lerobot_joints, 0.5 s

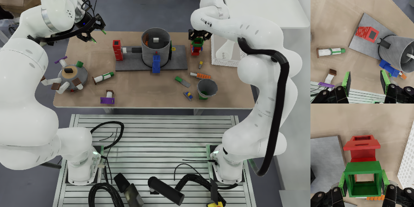R joints -1 25 17 -91 -8 115 20, 657 -258 103, 0 0 -100, 0 -100 0, 57. L joints 6 -21 -12 -122 -22 115 -29, 504 288 302, 23 -28 -93, 50 -78 36, 56. Camera -192 25 1009, 43 -2 -91, 0 -100 2
{"right_j1.pos": -0.5, "right_j2.pos": 25.5, "right_j3.pos": 17.3, "right_j4.pos": -91.0, "right_j5.pos": -8.2, "right_j6.pos": 115.0, "right_j7.pos": 19.6, "right_grip.pos": 70, "left_j1.pos": 6.4, "left_j2.pos": -21.2, "left_j3.pos": -11.6, "left_j4.pos": -122.4, "left_j5.pos": -22.2, "left_j6.pos": 115.5, "left_j7.pos": -29.2, "left_grip.pos": 69}

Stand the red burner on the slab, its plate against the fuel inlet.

{"right_j1.pos": -1.4, "right_j2.pos": 24.7, "right_j3.pos": 20.2, "right_j4.pos": -90.8, "right_j5.pos": -9.4, "right_j6.pos": 113.3, "right_j7.pos": 1.7, "right_grip.pos": 20, "left_j1.pos": 6.4, "left_j2.pos": -21.2, "left_j3.pos": -11.6, "left_j4.pos": -122.4, "left_j5.pos": -22.2, "left_j6.pos": 115.5, "left_j7.pos": -29.2, "left_grip.pos": 69}
